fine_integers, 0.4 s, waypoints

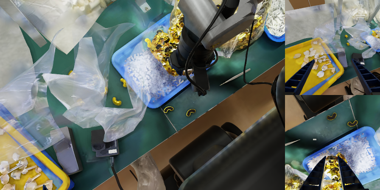R 265 -115 69, -11 6 -99, 47 88 1, 32. L 240 415 241, 76 -31 -57, -37 -93 2, 102. Camera 154 144 895, 16 -13 -98, -62 -79 0
26460,-11546,6851,-7310,-29334,-538,3154,24047,41500,24140,25853,-4785,13428,10220

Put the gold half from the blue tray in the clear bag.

30858,3078,4936,-14098,-27664,-2322,2704,24047,41500,24140,25853,-4785,13428,10220
